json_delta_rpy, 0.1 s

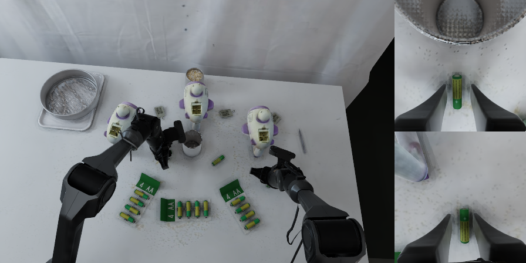R 376 -257 20, 33 0 -94, -18 -98 -7, 33. L 430 108 17, 5 -16 -99, -93 -36 1, 33. Camera 14 -20 1003, 46 2 -89, 9 -100 2

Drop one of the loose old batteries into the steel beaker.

{"right": {"grip": 0.32}, "left": {"position": {"x": 0.4, "y": 0.4, "z": -1.7}, "rotation": {"roll": -0.1, "pitch": -0.2, "yaw": 0.8}, "grip": 0.32}}
